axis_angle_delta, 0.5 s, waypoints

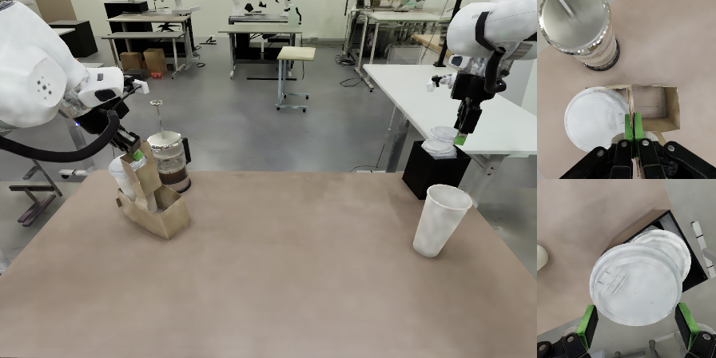R 654 -498 197, 0 0 -100, 91 -42 0, 81. L 530 317 206, 36 -22 -91, -51 -86 0, 4. Camera -64 5 569, 81 0 -58, 1 -100 1

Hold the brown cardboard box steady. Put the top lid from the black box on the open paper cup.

right position: -6.7 1.8 0.7; rotation: -0.15 0.09 -0.99 1.9; gripper: 7.0
left position: 0.0 0.0 0.0; rotation: -0.08 1.00 -0.03 0.1; gripper: 0.3
